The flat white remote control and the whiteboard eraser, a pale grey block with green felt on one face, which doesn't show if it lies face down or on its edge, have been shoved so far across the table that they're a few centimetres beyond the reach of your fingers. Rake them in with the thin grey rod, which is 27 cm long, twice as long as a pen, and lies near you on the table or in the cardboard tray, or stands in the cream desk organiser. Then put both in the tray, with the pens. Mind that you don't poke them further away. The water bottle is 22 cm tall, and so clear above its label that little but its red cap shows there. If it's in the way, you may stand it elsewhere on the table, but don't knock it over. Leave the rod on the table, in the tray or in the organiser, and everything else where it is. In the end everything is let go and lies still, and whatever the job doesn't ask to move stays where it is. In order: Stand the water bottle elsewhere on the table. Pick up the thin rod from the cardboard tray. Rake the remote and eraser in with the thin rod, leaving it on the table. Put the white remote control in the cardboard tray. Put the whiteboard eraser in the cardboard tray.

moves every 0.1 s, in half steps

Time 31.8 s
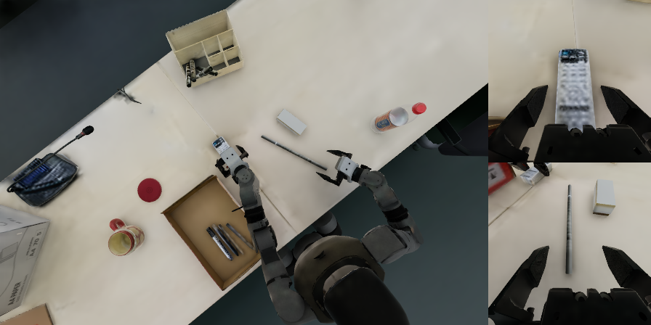C587 R566718269428557539546497589081e621688211 L483727277457570557580500560081e514685206

R436482614495512494500 L494512505
R445502608488516489500 L496504502
R444502602487516487500
R444502600487516484500 L498494503
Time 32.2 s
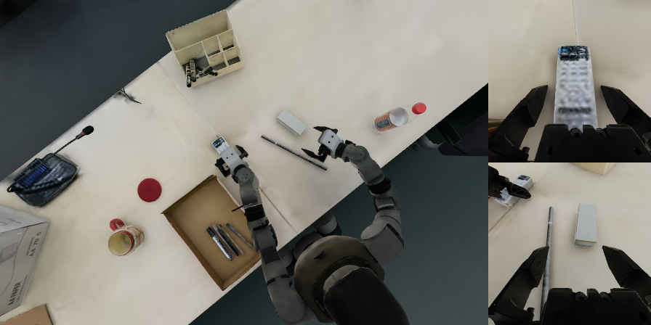C587 R553715288432561542551498586081e610691234 L482728277457570557580500560081e514683207

R445502591485516483500 L496496502
R446502586486518481500 L496496502
R463508564489516480500 L499496502
R477512545491512484500 L499496502
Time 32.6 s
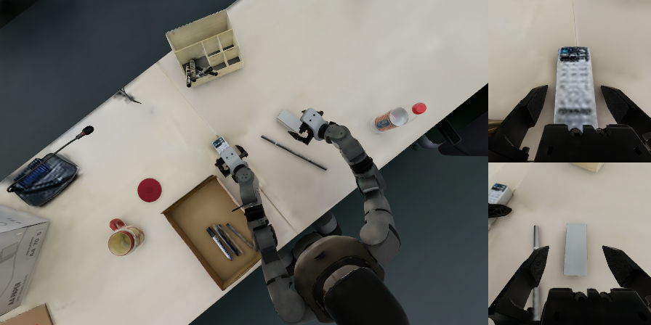C587 R543715301442570541558499582081e596686248 L482728278457570557580500560081e514683207

R493512522497506491500
R494500515
R495488511
R492484512
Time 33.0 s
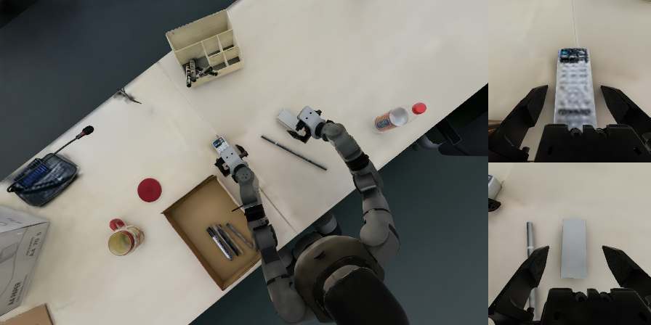C587 R544718302446574540559499581081e593685249 L482728278457569557580500560081e514683207

R490482510505500503500
R492482512
R494486508
R495490507
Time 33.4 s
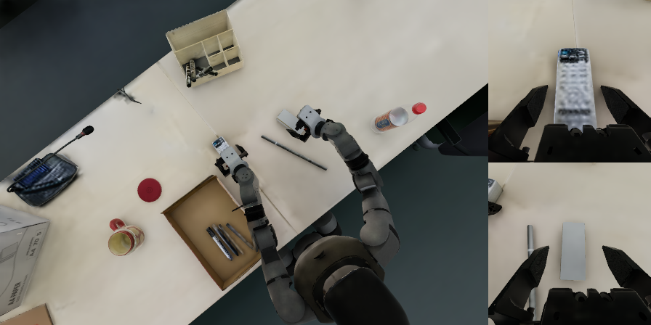C587 R543716303445573541559498581081e593685250 L482728278457570557580500560081e514683207

R498492503
R498494503
hold
hold
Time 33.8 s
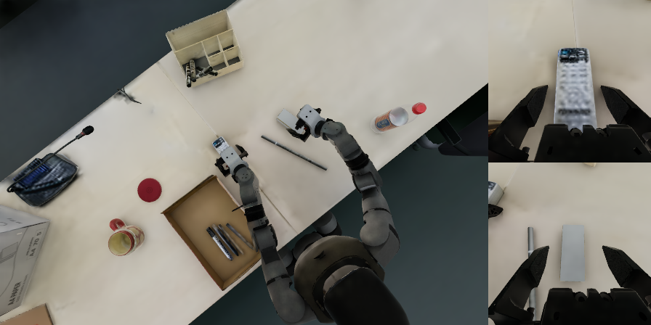C587 R542716303445572542559498581081e593685250 L482728278457570557580500560081e514683208

hold
hold
L500500500498500499460
L500500500498500499460
L500502500498500499460
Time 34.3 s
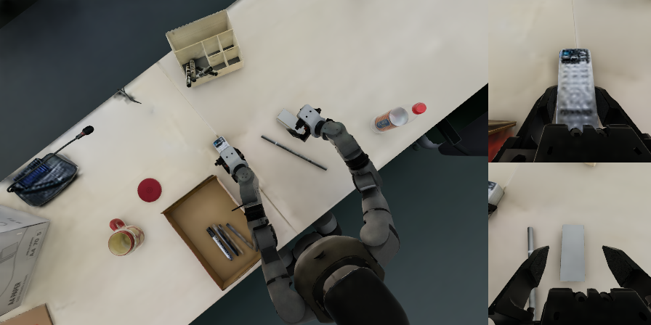C587 R543716303445572542559498581081e593685250 L482727278457570557580501560048e514683208

L501502498501500498460
L499502497501500498460
L500502500501500498460
L500502500498500499460
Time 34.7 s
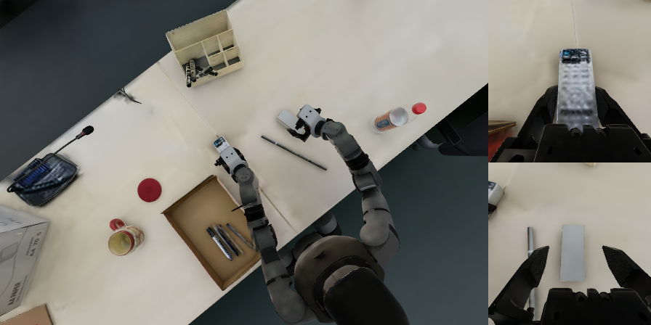C587 R543716303445572542559498581081e592685250 L482727278457570557580501560047e513683207

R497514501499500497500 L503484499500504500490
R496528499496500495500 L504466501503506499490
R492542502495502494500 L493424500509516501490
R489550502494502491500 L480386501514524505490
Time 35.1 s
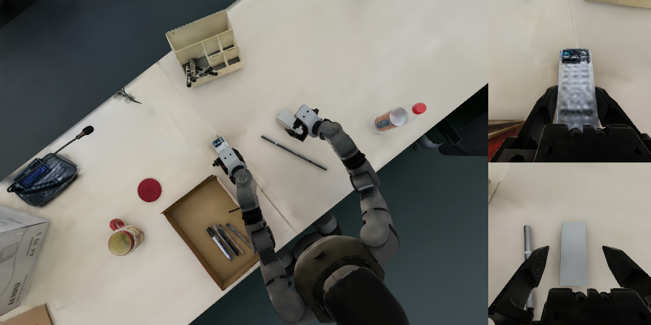C587 R541720304447574541560499580081e590685250 L480720277459569560583500556047e510684205

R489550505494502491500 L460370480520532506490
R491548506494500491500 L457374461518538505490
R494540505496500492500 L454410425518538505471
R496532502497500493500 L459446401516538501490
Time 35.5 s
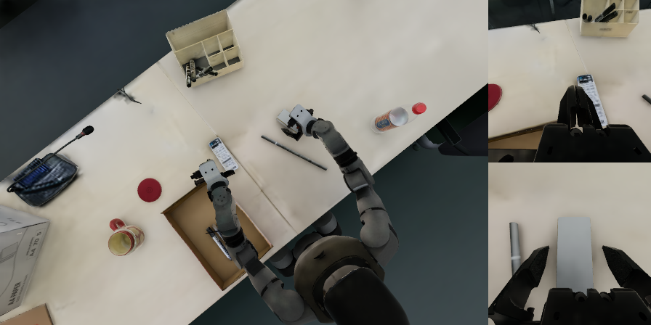C587 R540727305451577540561499579081e586685251 L468702266468561573592500540000e498684195

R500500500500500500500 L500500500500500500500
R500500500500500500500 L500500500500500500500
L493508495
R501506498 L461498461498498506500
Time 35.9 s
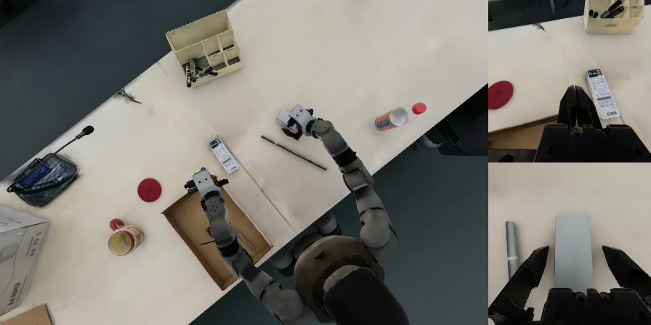C587 R540728306451578540562498579081e586685251 L465703263468561572592502539000e495685190

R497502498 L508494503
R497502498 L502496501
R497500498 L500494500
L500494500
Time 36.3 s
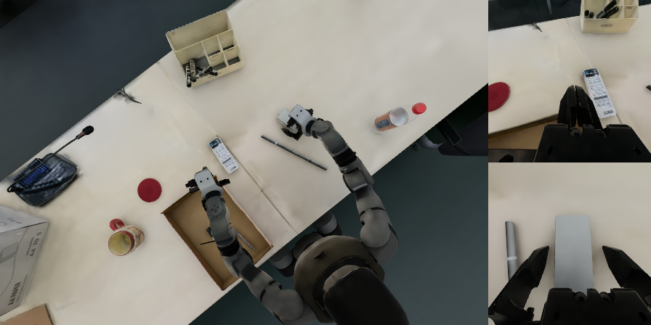C587 R540728306451578540561498579081e586685251 L467703263469561573593501538000e495685190

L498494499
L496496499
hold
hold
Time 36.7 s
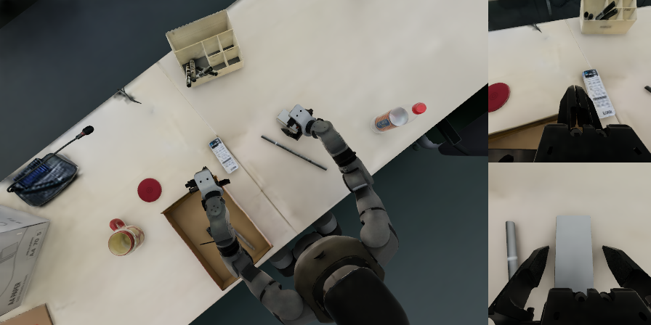C587 R540728305451578540561498579081e586685251 L466702263470561574593500538000e496685191

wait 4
L510508510499494502540
L522518520497490501540
L545534533491480499540
L556544538486472500540
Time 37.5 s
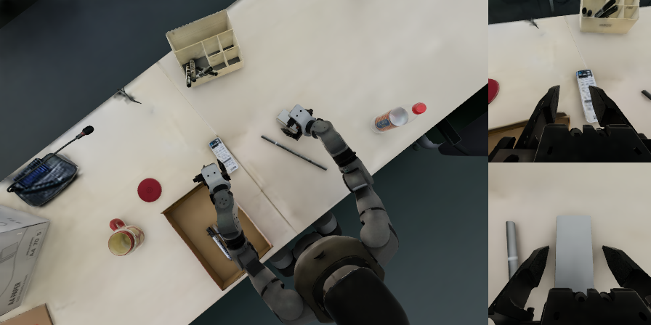C587 R540728305451578540561498579081e586685251 L474706268467562571590499543051e501687195

L557546537484472501531
L539544524485472504516
L519536515487478505500
L511530512489486505500
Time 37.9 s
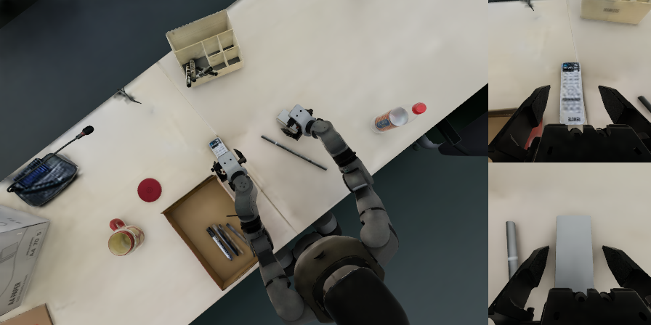C587 R540728305451578540561498579081e586685251 L482713273459568561583501555074e511687203

L499518504494492505500
L502508501
hold
hold
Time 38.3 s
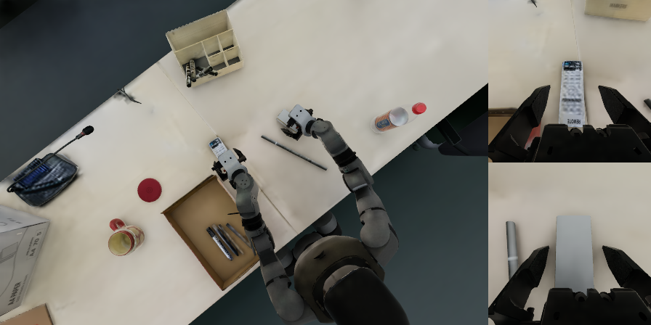C587 R540728305451578540561498579081e586685251 L481714274456568559582503558074e512687204

hold
hold
L504502501
L504502501
hold
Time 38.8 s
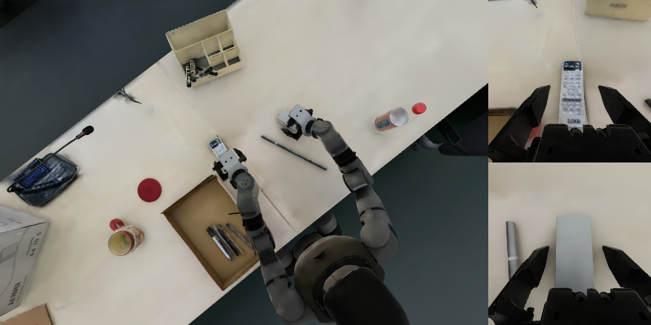C587 R540728305451578540561498579081e586685251 L481714274456568558582504558074e512687204

hold
hold
hold
L494520501499500497500
L489538502498498496500
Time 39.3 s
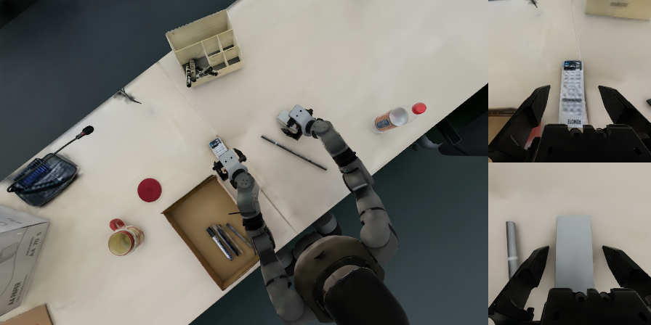C587 R540728305451578540561498579081e586685251 L481716274456568558582504558074e512687204

L485556507497498493500
L483564510495498494500
L484550513
L488540511
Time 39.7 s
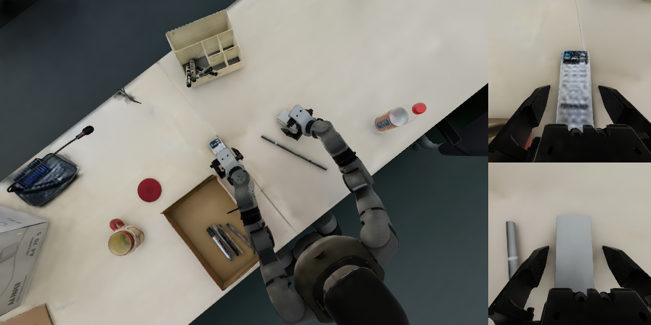C587 R540728305451578540561498579081e586685251 L479725275458571556581502558074e511684206

L494524505
L496510502
hold
L499496502
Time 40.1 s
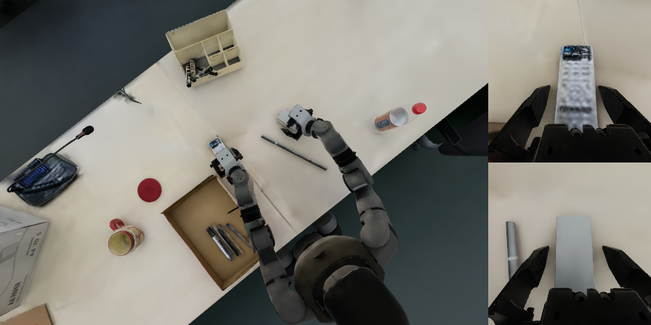C587 R540728305451578540561498579081e586685251 L478728276458572556581502559074e512682207

L499496502
L499496502
hold
hold
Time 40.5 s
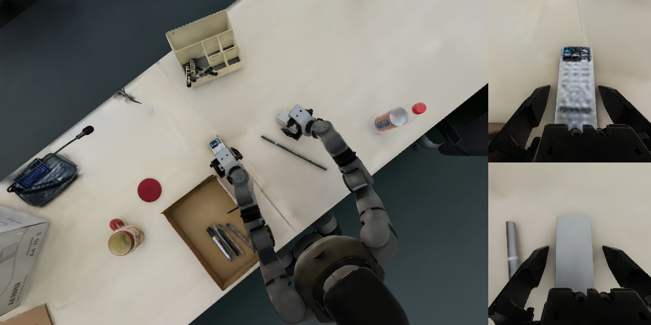C587 R540728305451578540561498579081e586685251 L478728276458571556581502559074e511682207

L499500502500502500460
L499500502500500500460
L497500501500500500460
L500498500500500500460
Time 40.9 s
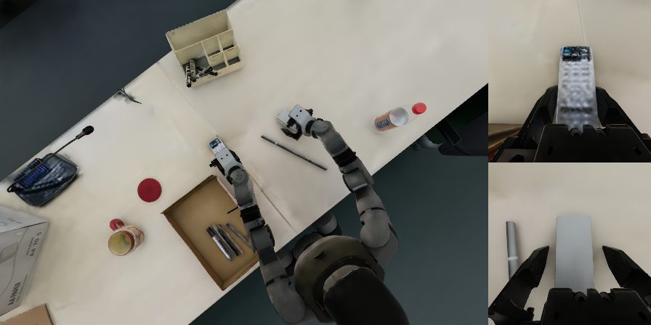C587 R540728305451578540561498579081e586685251 L478728276458571556581502558048e511682207

L502498501500500500460
L500498500500500500460
L499482502503502499490
L499464502504504501490
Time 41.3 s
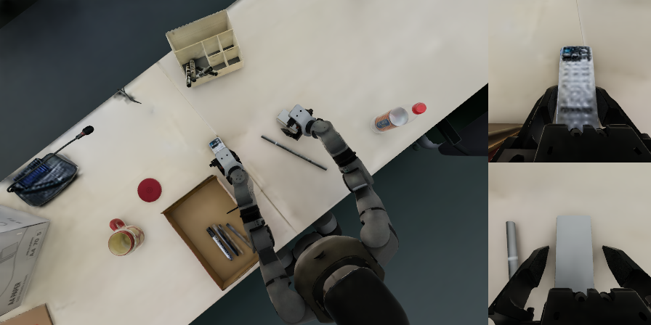C587 R540728305451578540561498579081e586685251 L478726276458571556582503557048e511682207

L498432503509510501490
L501410506511516502490
L497388498515526503490
L490382486518532502490
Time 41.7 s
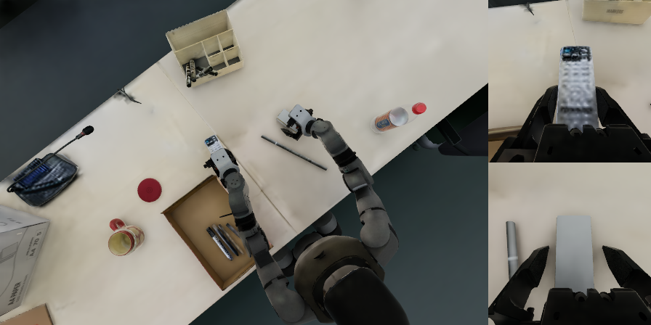C587 R540728305451578540561498579081e586685251 L475710275461566565587502550048e506683202

L473404450518534502490
L465434420516536501490
L463468395513534502490
L470482388512532501490
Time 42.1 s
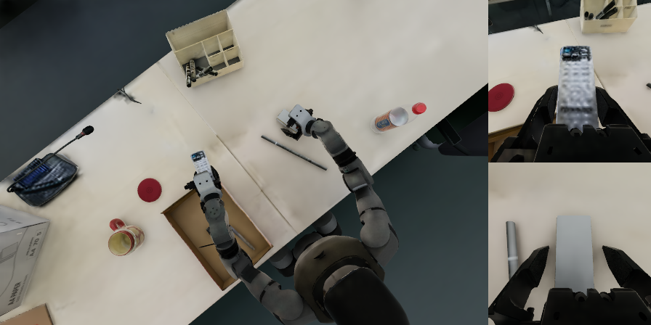C587 R540728305451578540561498579081e586685251 L465702259471561574594503534048e494684186

L480494384507530500490
L477492382507526500490
L477496382503522502490
L475502384499522502490
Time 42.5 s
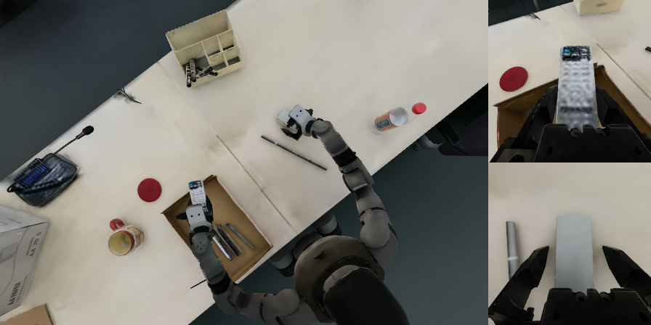C587 R540728305451578540561498579081e586685251 L461706235483564575598504519048e490683163

L474512407496516502490
L472522428495512504490
L469532447492506504490
L466540455489502505490
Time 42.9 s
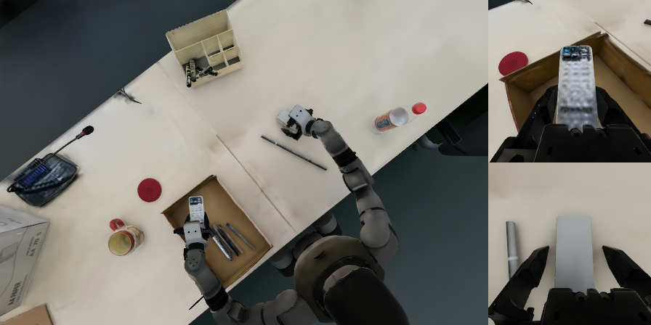C587 R540728305451578540561498579081e586685251 L459712224490568573599505509048e491681153

L472542466489502502490
L477546470489500502490
L480542479489500502490
L483536486491502503490
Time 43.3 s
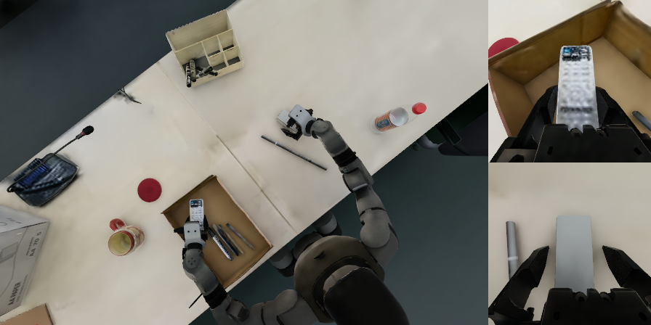C587 R540728305451578540561498579081e586685251 L458721221492573568600505505048e491681154

L484526489492500502490
L485520490493500500490
L487508491
L487502491
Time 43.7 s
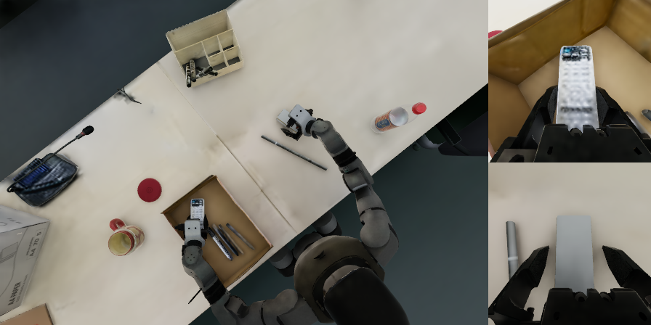C587 R540728305451578540561498579081e586685251 L458725220495575565600505502048e491682156

L487498491
L486496493502494501490
L486494493502494501490
L486494493502494501490
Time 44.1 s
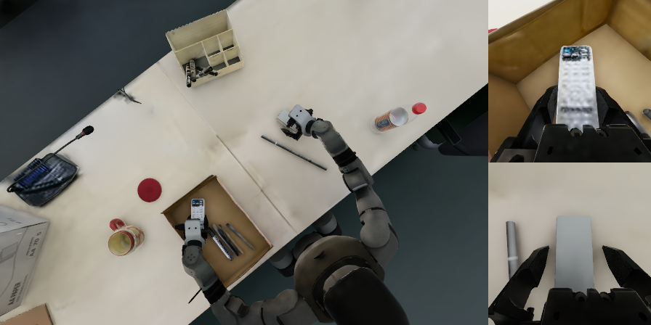C587 R540728305451578540561498579081e586685251 L458725220495576565600505502048e491682156

L487492494
L490496493
L495498497
hold
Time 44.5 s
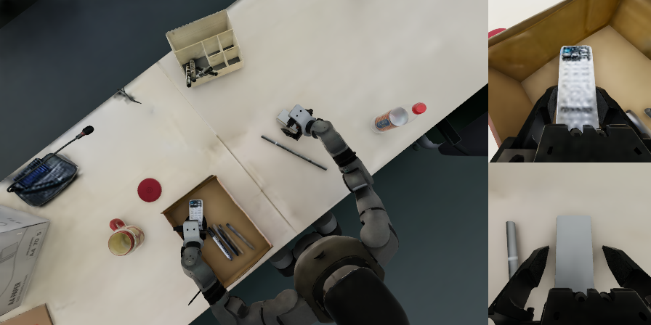C587 R540728305451578540561498579081e586685251 L456724220493575566600505504048e491682156

hold
hold
R500500500500500500460 L500500500500500500515
R500502500500500500460 L500500500500500500515
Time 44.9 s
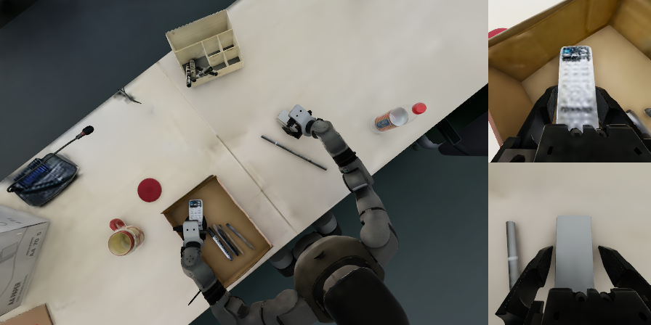C587 R540728305451578540561498579059e586685251 L456724220493575566600506504054e491682156

R500500500500500500460 L500500500500500500513
R500500500500500500460
R500500500500500500460
R500500500500500500460
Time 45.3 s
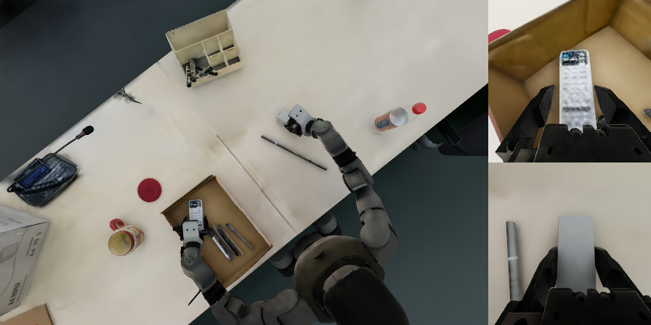C587 R540728305451578540561498579046e586685251 L456724220493575566600506504061e491682155

R500500500500500500460
R502484501502498501490 L499488497504500501500
R502466501501496503490 L501476496512500501500
R473444486502490508490 L502456494522500500500
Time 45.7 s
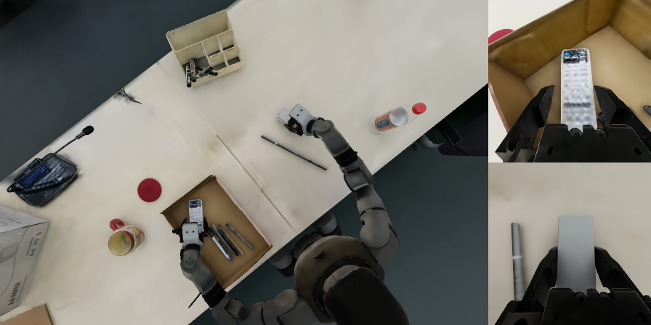C587 R540725305450577539560498580046e586684251 L456723218492574567600506505061e492681153

R446434473503486514490 L503438499529502500500
R406444450503478517490 L503426499533502501500
R384460435502474518490 L504418501537504503500
R379474425500474514490 L502420489537500503500
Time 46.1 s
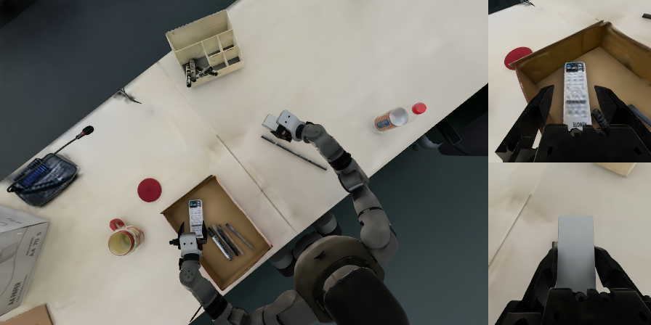C587 R523716296437571532548503588046e581685251 L456712216491561578600505507061e494680147

R385478424502476511490 L499422477535496505500
R390476417502476508490 L489428449530488506500
R390476413502476508490 L482430427526482508500
R395474406501476506490 L476428418520478509500
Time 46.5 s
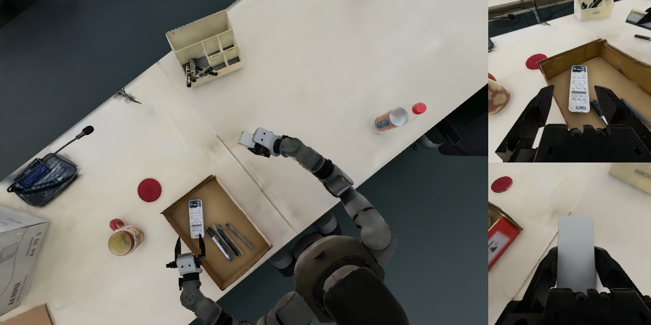C587 R502711280428566521533507594046e569685247 L454703205483551584598506517061e500679138

R400472402502476504490 L475422420518478510500
R410474397503476499490 L478424429513482509500
R414472392503474499490 L482430434510486507500
R423472389502474497490 L486446449509490504500
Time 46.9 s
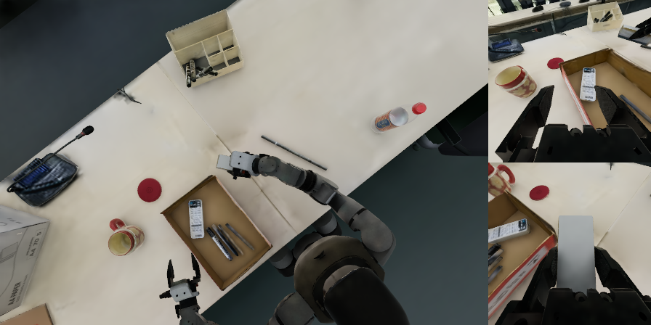C587 R484705260424564509517507598046e558682242 L450692192471545585596510527061e505675132

R432474388502476497490 L490460462506492502500
R444480384503476495490 L494478477504494501500
R448482377503476495490 L497490486
R461496374506476492490 L501496496
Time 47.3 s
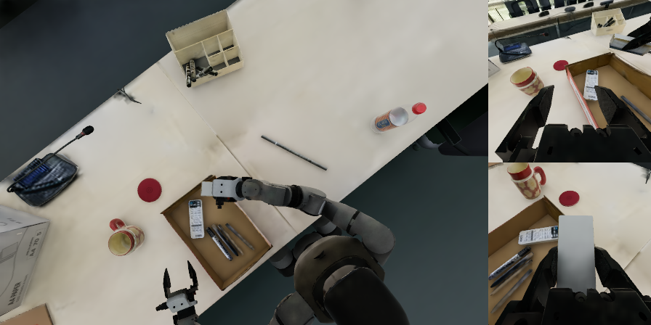C587 R473700239424565498502505600046e549678234 L449688189468542585595511531061e506674131

R469510372507476490490 L502500497
R486538393505482489490 L502500497
R501560418505486489490 L502500497
R509568448506492492490
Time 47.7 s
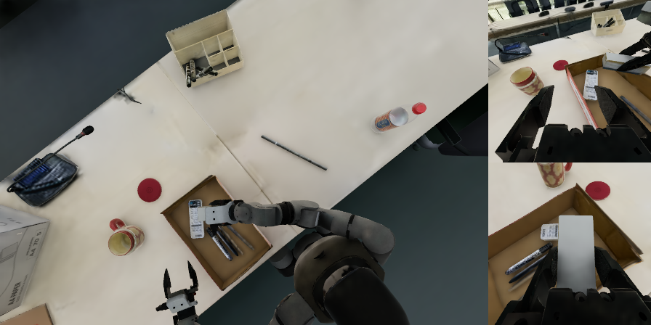C587 R471707221429570491491504600046e545679226 L449688189468542585595510531061e506674131

R513568467506494492490
R510560482503496495490
R509554484503496495490
R505546486
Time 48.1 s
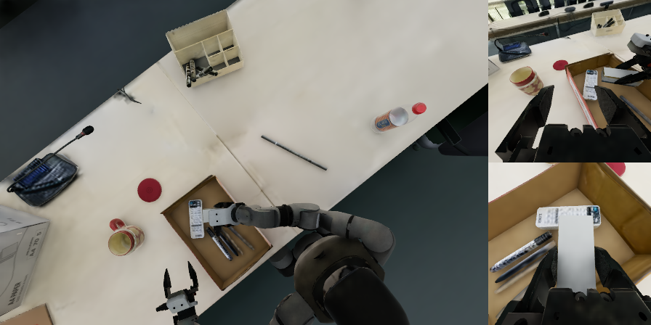C587 R473718219433573492491503600046e547683224 L449688188468542585595510531061e506674131

R501542488504498498490
R498534489
R498526489503500499490
R500514490
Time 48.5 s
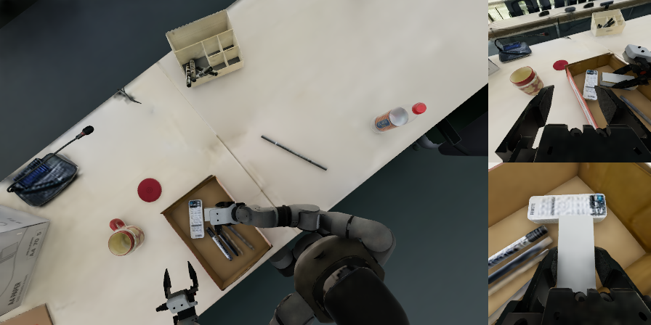C587 R474723219433574493491502600046e547684223 L449688188468542585595510531061e506674131

R498506489
R500502490
R500502490
R498500489
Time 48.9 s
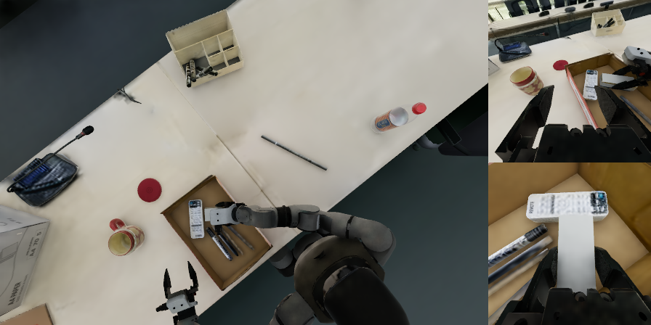C587 R474724219434574493491501600046e547684222 L449688188468542585595510531061e506674131

R498500489
R498500492
R500500493
hold
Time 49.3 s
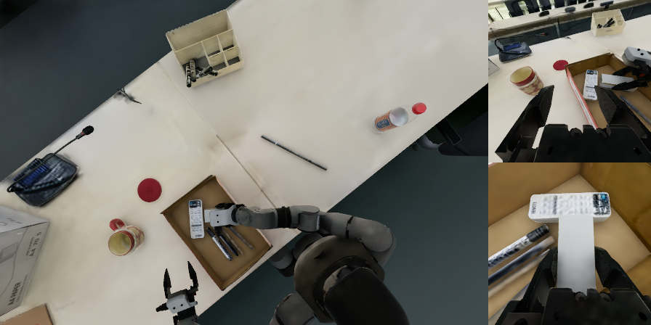C587 R474724218433574493491501600046e547684222 L449688188468542585595510531061e506674131

hold
hold
hold
R500500500500500500514
R500500500500500500512
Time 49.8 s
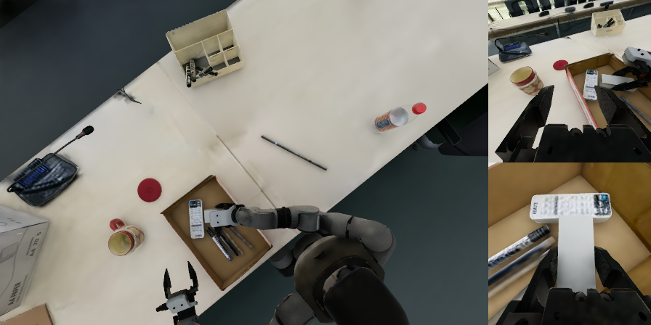C587 R473724218433574493491501600051e547684222 L449688188468542585595510531061e506674131

R500500500500500500509
hold
hold
hold
R504482501499498502500
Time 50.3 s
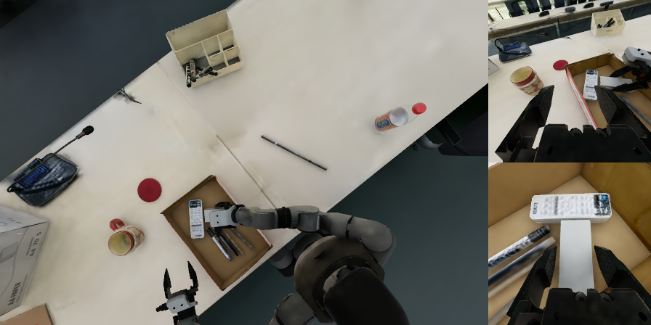C587 R473723218433574493490501600056e548684222 L449688188468542585595510531061e506674131

R509462501498496503500
R512434503498494506500
R517418504497494508500
R526414523497496515500
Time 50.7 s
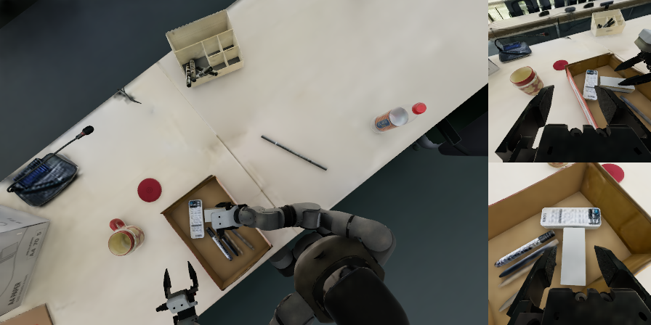C587 R475712218430571490487501599056e549685225 L449688188468542585595510531061e506674131

R531414543497500522500
R553424575498502530500
R569430594498502535500
R584428597501504537500
